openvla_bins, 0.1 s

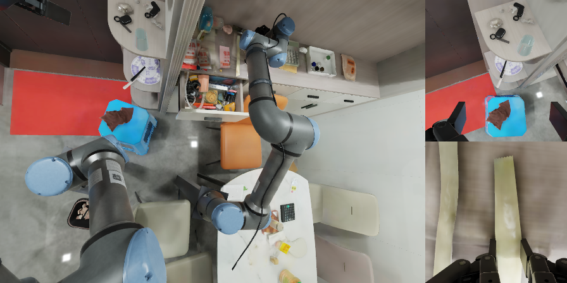R 214 -487 1021, -35 3 94, 93 -11 35, 27. L -361 -291 365, -15 -39 91, 89 34 29, 88. Camera 1086, 34 -8 -94

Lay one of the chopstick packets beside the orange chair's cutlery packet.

129 128 128 128 128 128 16 128 128 128 128 128 128 255
